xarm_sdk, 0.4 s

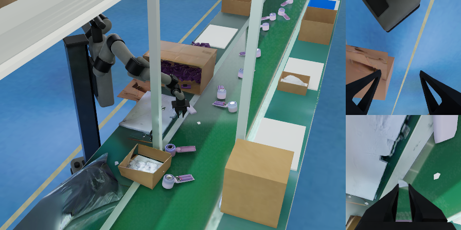R 392 -362 50, 2 0 -100, 95 -30 2, 22. L 111 421 7, 0 1 -100, -82 57 0, 89. Base. Camera -426 -2120 1449, 32 74 -58, 92 -40 0
right.set_servo_cartesian([392.5, -362.0, 50.0, 179.0, -0.3, 72.3])
right.set_gripper_position(211)
left.set_servo_cartesian([110.9, 421.1, 7.2, 179.8, 0.4, -125.0])
left.set_gripper_position(839)
base.move(0.0, 0.0, 0.0)

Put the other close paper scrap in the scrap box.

right.set_servo_cartesian([383.8, -360.6, 51.5, 179.6, -0.3, 72.4])
right.set_gripper_position(191)
left.set_servo_cartesian([110.7, 421.1, 7.0, 179.8, 0.5, -125.0])
